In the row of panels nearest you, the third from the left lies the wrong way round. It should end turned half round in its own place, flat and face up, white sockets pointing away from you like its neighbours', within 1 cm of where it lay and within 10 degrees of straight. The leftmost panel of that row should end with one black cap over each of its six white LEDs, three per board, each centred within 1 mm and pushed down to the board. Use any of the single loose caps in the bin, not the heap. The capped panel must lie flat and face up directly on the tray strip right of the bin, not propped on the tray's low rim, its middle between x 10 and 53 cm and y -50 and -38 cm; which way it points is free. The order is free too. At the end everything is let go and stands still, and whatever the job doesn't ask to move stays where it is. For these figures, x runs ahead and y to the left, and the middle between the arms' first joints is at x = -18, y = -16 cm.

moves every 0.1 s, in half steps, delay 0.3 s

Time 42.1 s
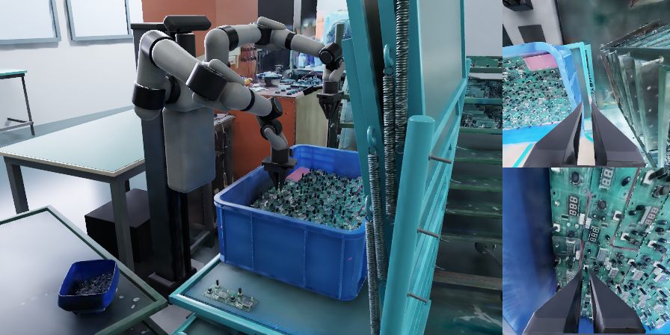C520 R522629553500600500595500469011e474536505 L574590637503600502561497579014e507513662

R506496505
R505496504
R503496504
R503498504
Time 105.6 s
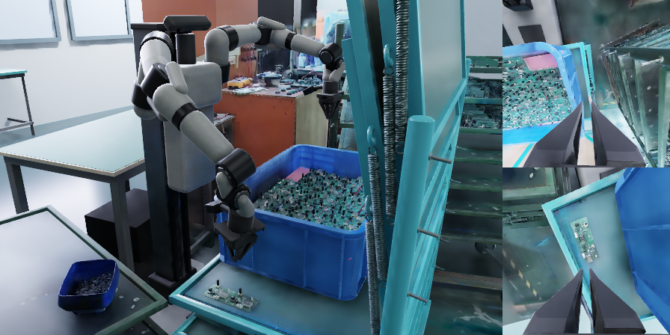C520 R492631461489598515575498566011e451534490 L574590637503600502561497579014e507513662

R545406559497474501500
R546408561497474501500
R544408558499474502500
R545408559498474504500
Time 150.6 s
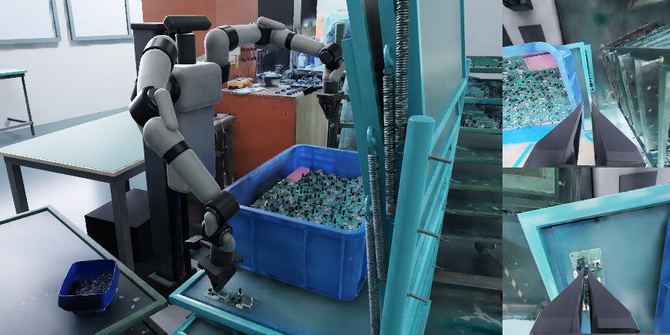C520 R479663470486598511562500578005e444548486 L574590637503600502561497579014e507513662

R506502501
R504500500
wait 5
R500500500501500498514
R500500500501500498506
hold
hold
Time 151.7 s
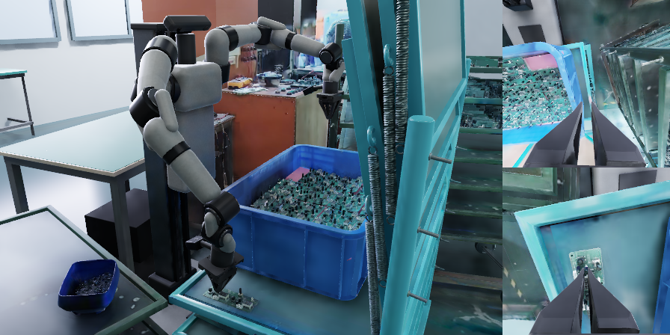C520 R480663470487599511562500578006e444549486 L574590637503600502561497579014e507513662

hold
hold
hold
R499500502500500500495
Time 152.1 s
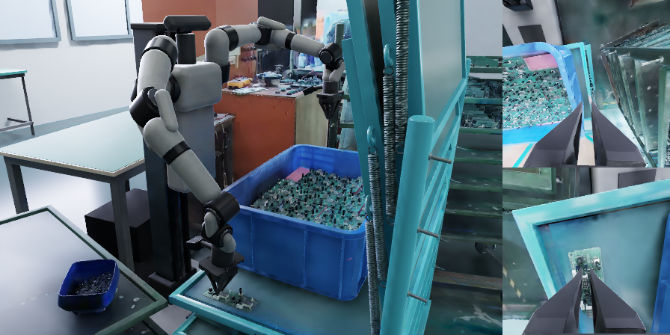C520 R480663470487599511562499578011e444549486 L574590637503600502561497579014e507513662

R499500502500500500495
R498502499500500500495
R499504502
R499508502
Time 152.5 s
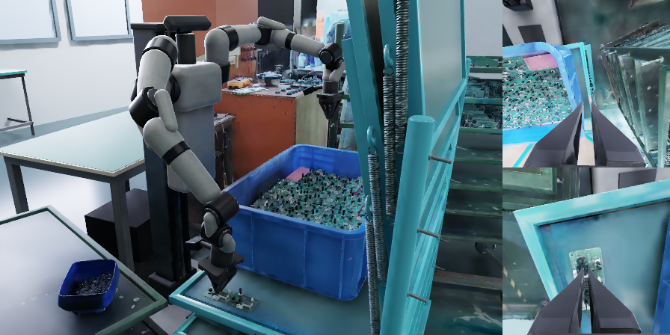C520 R480663470487599511563499578006e444549486 L574590637503600502561497579014e507513662

R499508502
R500510504500500500505
R500512504
R500516504
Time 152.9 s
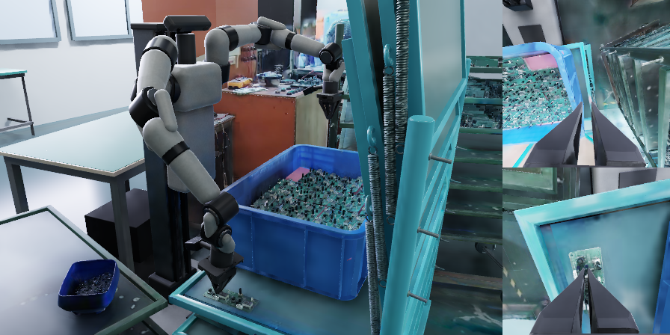C520 R479663469488599511563499578005e444549486 L574590637503600502561497579014e507513662

R500518504
R500500500
hold
hold
hold
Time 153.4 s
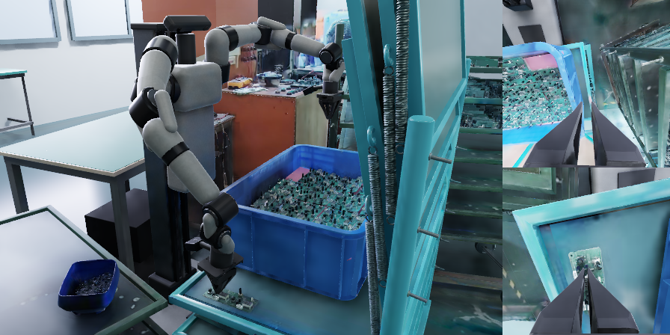C520 R479663469488599512563498578004e444549486 L574590637503600502561497579014e507513662

R502500496500500500514
R502500496500500500506
hold
hold
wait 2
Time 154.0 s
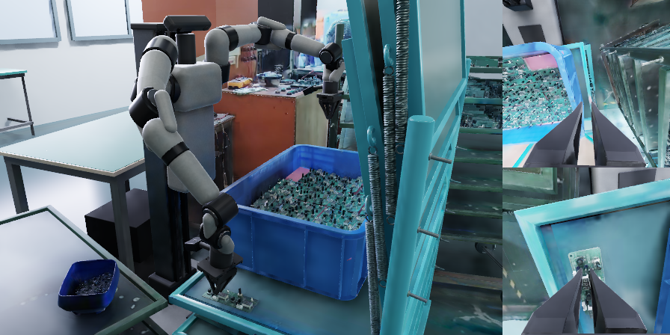C520 R479664469488599512563499578011e444549486 L574590637503600502561497579014e507513662

hold
R500492500
R500484500
R498456499
R498426499
R497402492
R496394489
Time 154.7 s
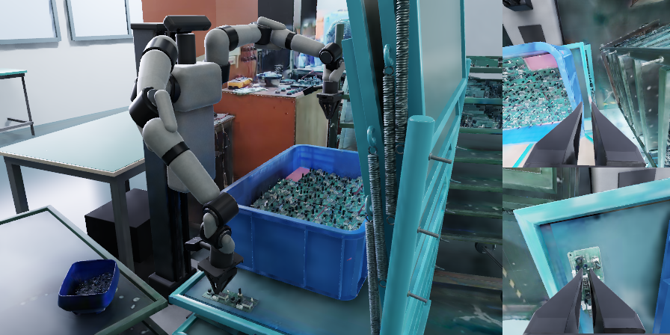C520 R480662470488599512563498578010e443547486 L574590637503600502561497579014e507513662

R496386494
R496378498
R507378514497510501500
R517382530496520503500
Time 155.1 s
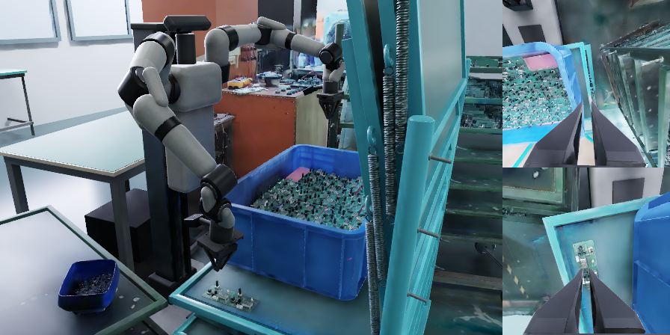C520 R480644470488599512563498578010e438535487 L574590637503600502561497579014e507513662

R526392552498526504500
R534398560499530502500
R536402561498532504500
R534404560498532504500
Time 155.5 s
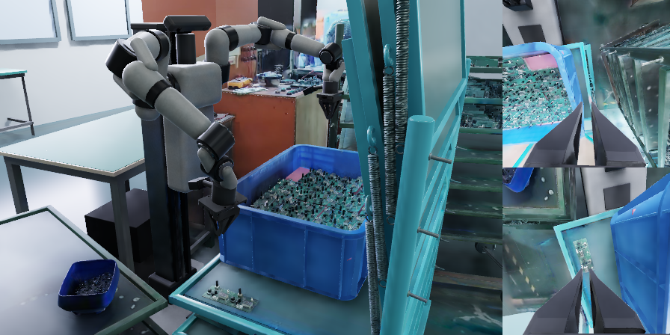C520 R482621475488598513570499571010e432520490 L574590637503600502561497579014e507513662

R519442535497518501500
R502478510
R490502498
R491502496
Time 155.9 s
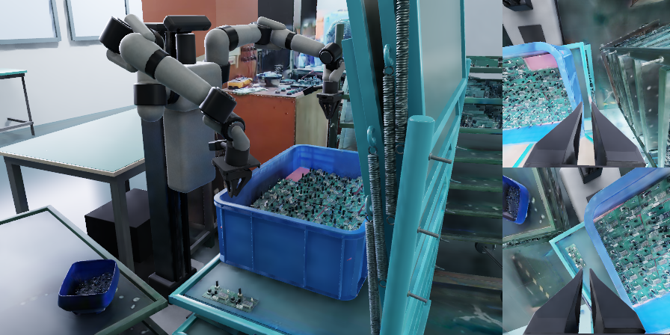C520 R490603488489598516583500555010e428510496 L574590637503600502561497579014e507513662

R493502497
R494502499
R495502497
hold
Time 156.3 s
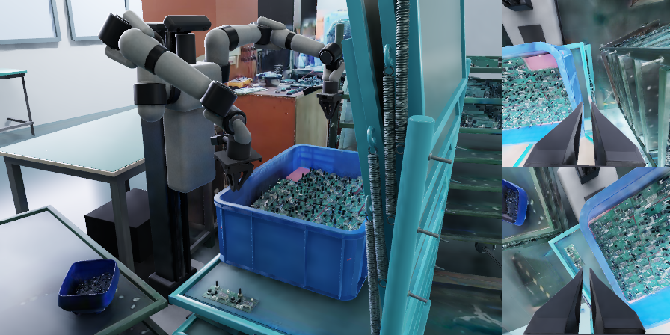C520 R491601489490598516584500554010e427508498 L574590637503600502561497579014e507513662

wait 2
R504500502e504500500
R518504508e512502499
R540508519496500498500e526504497
R564512534496502498500e539508496
R582516552497502496500e551512495
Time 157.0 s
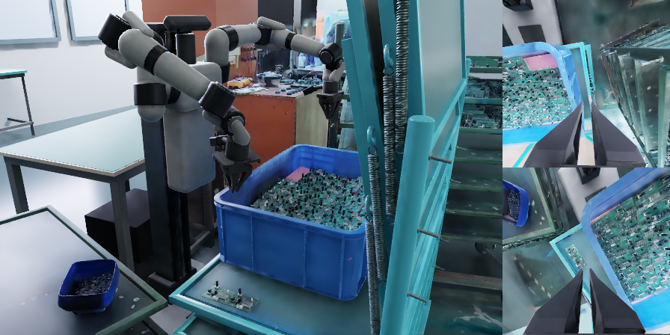C520 R490602488489598515585501553010e427508497 L574590637503600502561497579014e507513662

R589522568497500496500e560514495
R594524582497502496500e567518498
R598522597499504497500e572522501
R598522612502504496500e577526505
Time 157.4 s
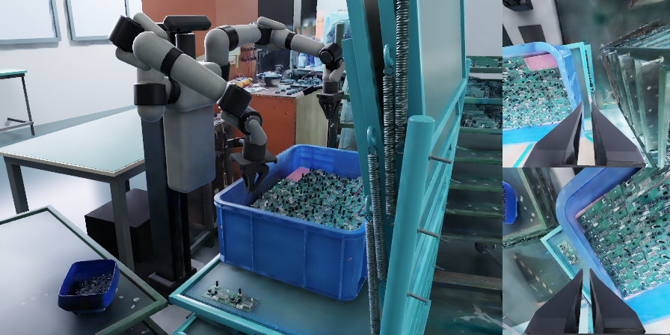C520 R502604493491599511587502550010e434510497 L574590637503600502561497579014e507513662

R591522626504504497500e579528510
R580522637503506499500e579532515
R568516647504506500500e577534519
R557512652508506502500e573536523
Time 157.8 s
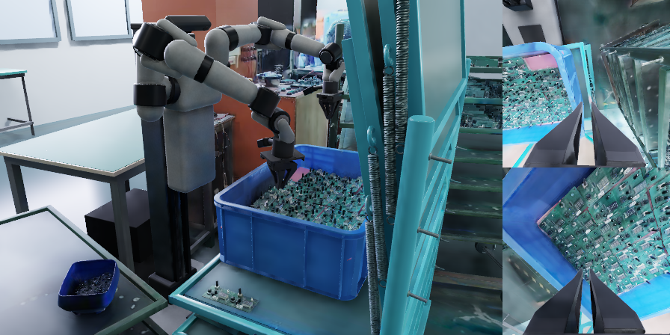C520 R522608510495599509589501545010e448514498 L574590637503600502561497579014e507513662

R544506651508506502500e571536527
R530500649509506504500e565534531
R516496645509506504500e558532532
R508492634509506504500e552530531
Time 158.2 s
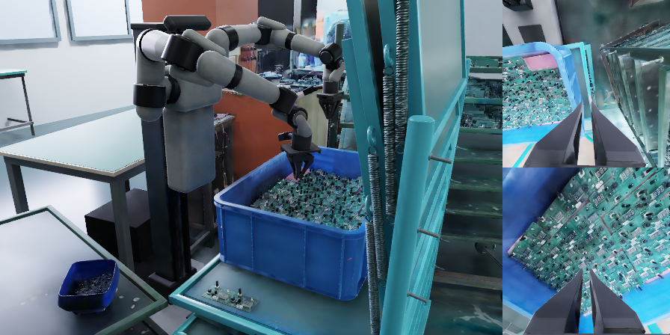C520 R536611537496599510593500538010e463520501 L574590637503600502561497579014e507513662

R499488621510506507500e546528530
R496486604508504506500e538524527
R492486587506502505500e531520523
R491488566506502505500e522516519
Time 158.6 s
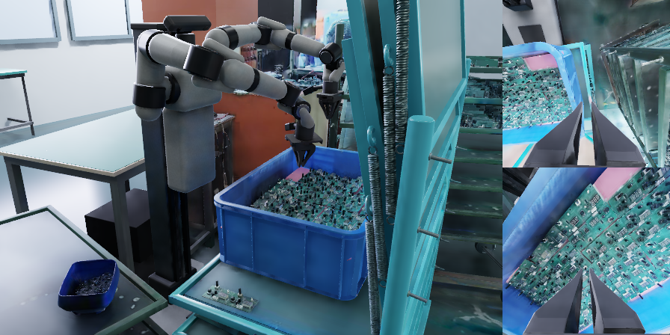C520 R539610562494599515595501532010e473525507 L574590637503600502561497579014e507513662

R493490543505500503500e513510510
R498494523e505504504
R499496513
R500496509
